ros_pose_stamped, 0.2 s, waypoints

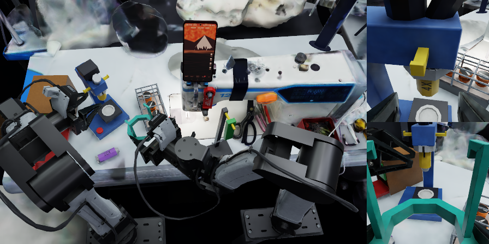R 244 142 147, 71 69 -13, 70 -71 0, 78. L 343 292 150, 69 -68 -24, -70 -71 0, 54. Camera -105 65 826, 47 -4 -88, -8 -100 0
right_pose: {position: {x: 0.2443, y: 0.1424, z: 0.1470}, orientation: {x: -0.696, y: -0.284, z: -0.611, w: 0.250}}
right_gripper: {position: 0.0776}
left_pose: {position: {x: 0.3426, y: 0.2917, z: 0.1504}, orientation: {x: 0.729, y: -0.298, z: 0.569, w: 0.236}}
left_gripper: {position: 0.0541}

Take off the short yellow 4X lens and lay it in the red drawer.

right_pose: {position: {x: 0.2443, y: 0.1423, z: 0.1469}, orientation: {x: -0.696, y: -0.285, z: -0.611, w: 0.249}}
right_gripper: {position: 0.0723}
left_pose: {position: {x: 0.3437, y: 0.2874, z: 0.1478}, orientation: {x: 0.726, y: -0.306, z: 0.566, w: 0.243}}
left_gripper: {position: 0.0552}
